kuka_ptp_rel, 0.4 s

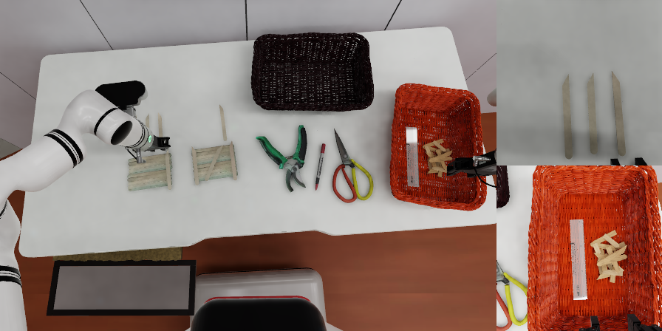R joints 22 63 82 80 73 -91 196, 313 -446 160, 9 -1 -100, -15 -99 0, 35. L joints -60 -83 -26 -57 98 -54 -44, 448 229 38, 21 2 -98, 7 -100 -1, 20. Camera 146 -5 853, 28 1 -96, -5 -100 -2

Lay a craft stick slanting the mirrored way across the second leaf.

R: GRIP(34.0)
L: PTP_REL {A1 -0.01, A2 -0.01, A3 0.04, A4 0.31, A5 -0.08, A6 0.05, A7 0.22}
L: GRIP(20.7)
